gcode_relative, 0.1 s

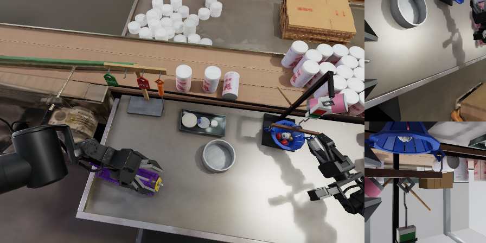R 454 -382 140, 87 49 0, 0 0 100, 43. L 242 134 177, -13 -73 -67, -98 17 0, 53. Camera 156 37 785, 42 6 -90, 14 -99 0

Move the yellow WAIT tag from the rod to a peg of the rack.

T1 G91 G1 X-7.9 Y-3.8 Z17.1 A0.2 B0.3 C-0.1 S43.9
T2 G91 G1 X0.0 Y0.0 Z0.0 A0.0 B0.0 C0.0 S53.8
